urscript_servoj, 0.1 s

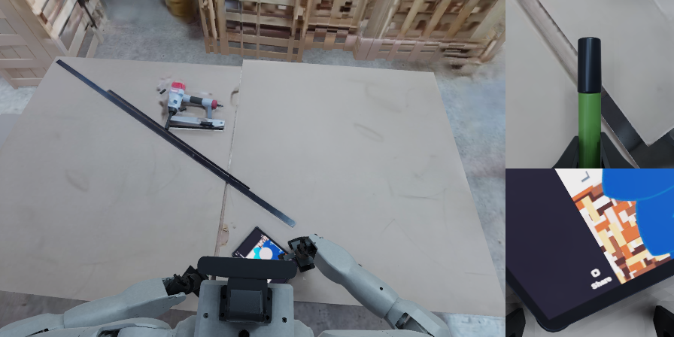R joints -8 -54 47 116 36 -24 75, 337 -205 13, -5 10 -99, 93 37 -1, 89. L joints -16 71 -43 -138 60 39 -32, 234 180 73, 33 -27 -91, -62 -78 0, 14. Camera 52 -16 1310, 49 2 -87, 4 -100 0
servoj([-0.1413, -0.9509, 0.8191, 2.0168, 0.6341, -0.4224, 1.3017]) # right
rq_move(3) # right
servoj([-0.2785, 1.2343, -0.7563, -2.4024, 1.0528, 0.6885, -0.5609]) # left
rq_move(216) # left

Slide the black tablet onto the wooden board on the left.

servoj([-0.1355, -0.9482, 0.8181, 2.0091, 0.6255, -0.4143, 1.2939]) # right
servoj([-0.2786, 1.2315, -0.7627, -2.4045, 1.0506, 0.6912, -0.5705]) # left
rq_move(255) # left
